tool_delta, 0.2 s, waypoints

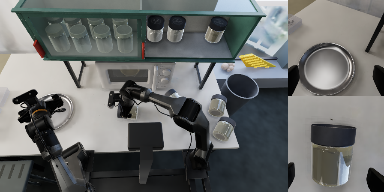R -69 794 439, -8 98 17, 12 -16 98, 98. L -415 628 358, -46 55 70, 83 -2 55, 98. Camera 918, 2 84 54, 100 -2 0

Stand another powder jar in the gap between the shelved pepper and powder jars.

R502500502500501499501 L500500500500500500501
